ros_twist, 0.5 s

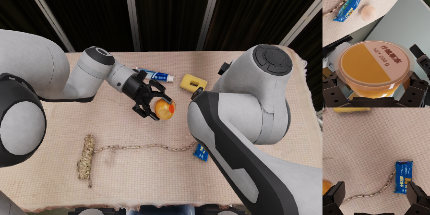R 388 -159 225, 9 11 -99, -45 -88 -14, 81. L 405 -9 180, -57 -80 -19, 52 -52 68, 71. Camera 157 -12 828, 37 1 -93, 1 -100 -1

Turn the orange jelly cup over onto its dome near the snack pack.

right_twist: {linear: {x: -0.071, y: -0.063, z: -0.124}, angular: {x: -0.18, y: 0.16, z: 0.07}}
right_gripper: {position: 0.081}
left_twist: {linear: {x: -0.094, y: -0.031, z: -0.064}, angular: {x: -0.79, y: -1.26, z: -0.44}}
left_gripper: {position: 0.031}
